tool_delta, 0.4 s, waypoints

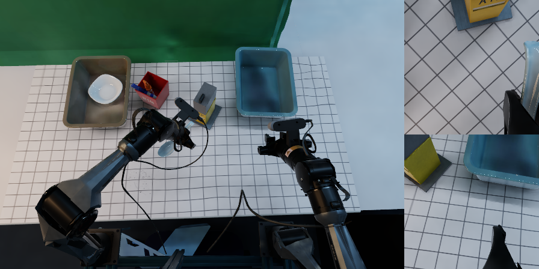R 224 671 226, -10 77 63, 99 0 15, 39. L -56 740 259, 21 95 23, 75 0 -67, 13. Camera 878, 1 94 33, 100 -1 0

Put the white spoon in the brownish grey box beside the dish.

R500500500500500500501 L475464465502509494487
